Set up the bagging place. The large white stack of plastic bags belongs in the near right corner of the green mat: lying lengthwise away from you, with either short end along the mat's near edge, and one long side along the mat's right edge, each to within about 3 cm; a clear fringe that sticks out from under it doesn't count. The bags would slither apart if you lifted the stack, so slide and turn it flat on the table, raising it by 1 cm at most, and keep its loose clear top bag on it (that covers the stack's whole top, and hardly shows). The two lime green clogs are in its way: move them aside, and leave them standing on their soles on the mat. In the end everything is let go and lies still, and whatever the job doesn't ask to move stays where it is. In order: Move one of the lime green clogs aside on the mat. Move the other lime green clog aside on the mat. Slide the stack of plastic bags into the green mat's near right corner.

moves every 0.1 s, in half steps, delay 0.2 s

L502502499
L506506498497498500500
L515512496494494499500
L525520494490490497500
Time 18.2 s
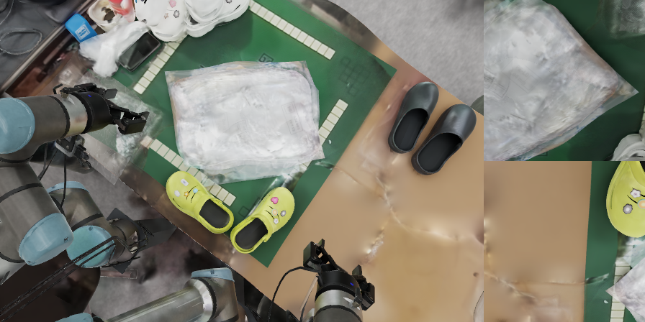C581 R553682228529588538419501559088 L438679313531586541419501559088

L536528491488486497500
L546538488482482496500
L555546484479478495500
L565554480476474495500
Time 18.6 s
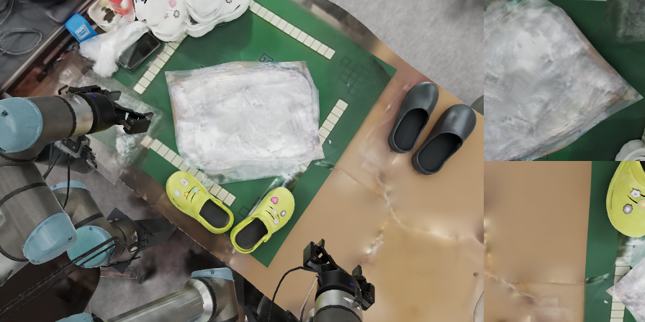C581 R553682228529588538419501559088 L440681312530587539417504555088

L573562474475470496500
L578570467472466499500
L583576461470462500500
L587582456470458500500
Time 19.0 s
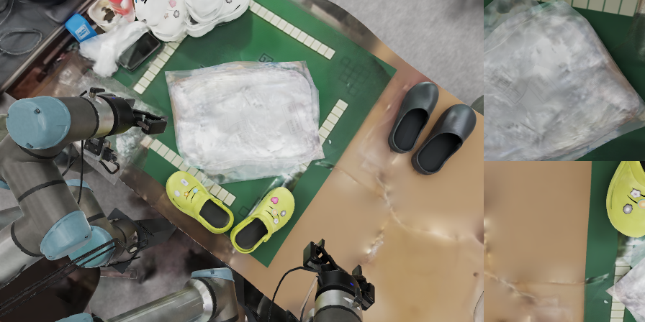C581 R553682228529588538419501559088 L447687310528590534412510546088

L589586449468454501500
L590590440470452503500
L588594434469448505500
L588596427470446507500
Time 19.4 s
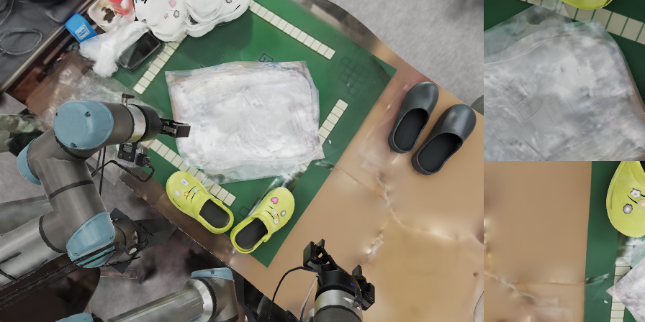C581 R553682228529588538419501559088 L457696305523593527405515529088

L584598422473444510500
L581600418476442511500
L576602414480442513500
L570602410481440514500
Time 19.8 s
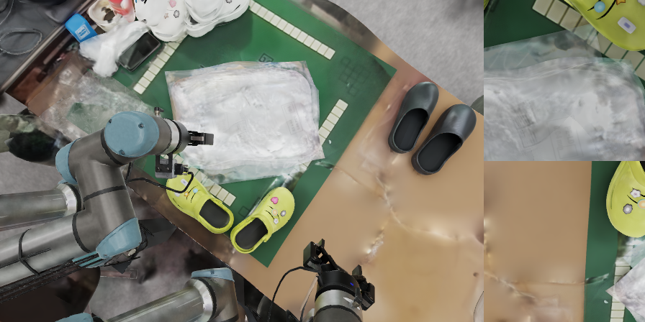C581 R553682228529588538419501559088 L468707297516597519401515505088

L565600407485440516500
L559600404488440517500
L551596405492440519500
L544594405494442519500
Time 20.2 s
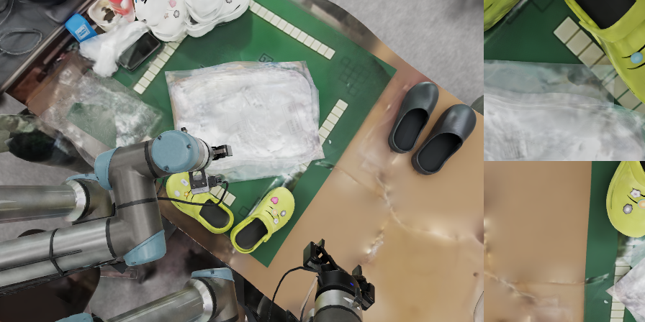C581 R553682228529588538419501559088 L477719287506599514402509480088

L538590407497444520500
L532588409500446517500
L524582412503448518500
L520578416505450516500
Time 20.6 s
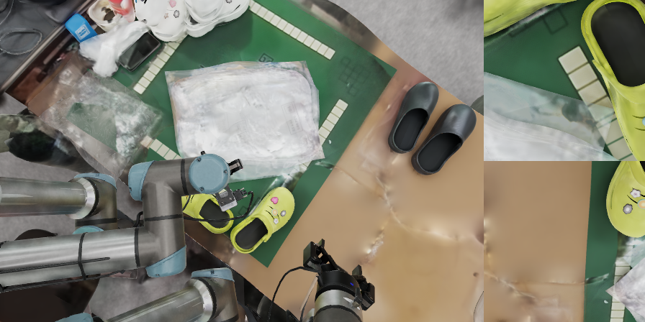C581 R553682228529588538419501559088 L483731276495599511410501457088

L513572420508454517500
L511566427508458514500
L507560432508462514500
L504552442510466513500
